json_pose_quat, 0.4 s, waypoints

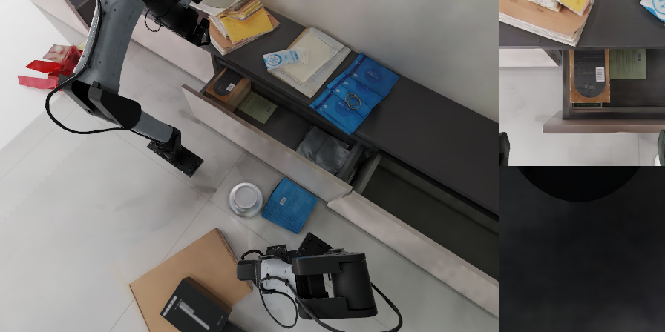R -93 -217 74, 19 -24 -95, 74 67 -3, 76. L 268 370 461, 48 0 -88, 1 -100 0, 98. Camera -103 -79 959, 26 18 -95, 57 -82 0
{"right": {"position": [-0.093, -0.217, 0.074], "rotation": [0.136, 0.397, 0.905, -0.076], "gripper": 0.076}, "left": {"position": [0.268, 0.370, 0.461], "rotation": [0.000, -0.969, -0.005, -0.246], "gripper": 0.098}}

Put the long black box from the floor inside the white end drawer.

{"right": {"position": [-0.077, -0.139, 0.105], "rotation": [0.059, 0.547, 0.833, -0.047], "gripper": 0.066}, "left": {"position": [0.269, 0.370, 0.461]}}
